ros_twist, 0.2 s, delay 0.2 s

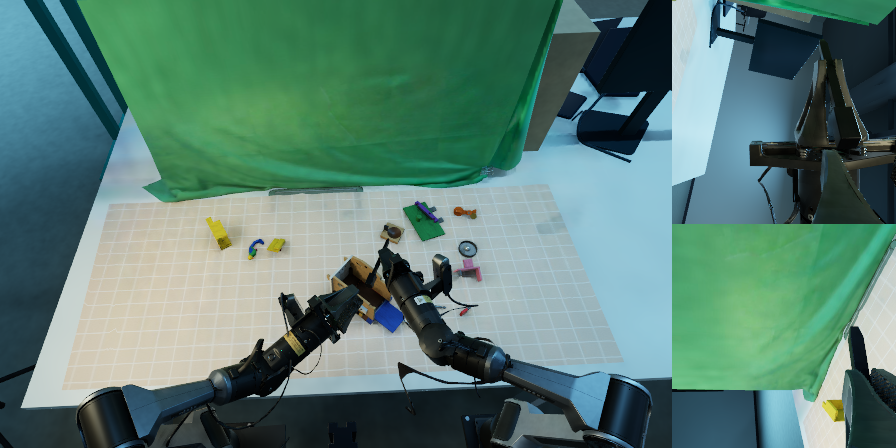R 308 -64 282, 92 32 -22, -15 -22 -96, 7. L 219 8 280, 62 -78 9, 15 23 96, 33. Camera -112 33 1027, 56 0 -83, -2 -100 -2

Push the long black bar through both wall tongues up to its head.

right_twist: {linear: {x: -0.002, y: 0.001, z: -0.001}, angular: {x: 0.00, y: 0.00, z: 0.00}}
right_gripper: {position: 0.000}
left_twist: {linear: {x: 0.000, y: 0.000, z: 0.000}, angular: {x: 0.00, y: 0.00, z: 0.00}}
left_gripper: {position: 0.034}
